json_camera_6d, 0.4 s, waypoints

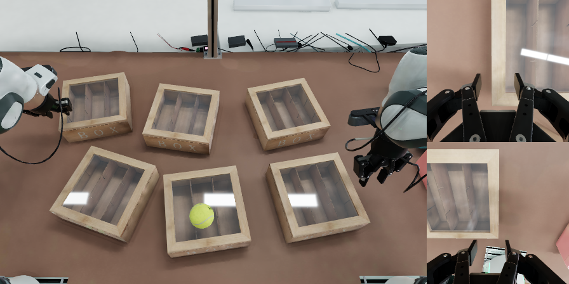R 422 103 737, 5 76 65, 99 -14 8, 50. L -531 -98 952, -8 19 98, 98 -17 11, 54. Camera 881, 0 -51 -86
{"right": {"position": [0.422, 0.103, 0.737], "rotation": [-0.153, -0.638, 0.755, 0.987, -0.138, 0.084], "gripper": 0.050}, "left": {"position": [-0.531, -0.098, 0.952], "rotation": [-0.188, -0.966, 0.175, 0.979, -0.170, 0.110], "gripper": 0.054}}

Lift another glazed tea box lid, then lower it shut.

{"right": {"position": [0.422, 0.103, 0.737], "rotation": [-0.157, -0.637, 0.754, 0.986, -0.142, 0.086], "gripper": 0.050}, "left": {"position": [-0.531, -0.092, 0.964], "rotation": [-0.187, -0.966, 0.176, 0.980, -0.170, 0.107], "gripper": 0.054}}
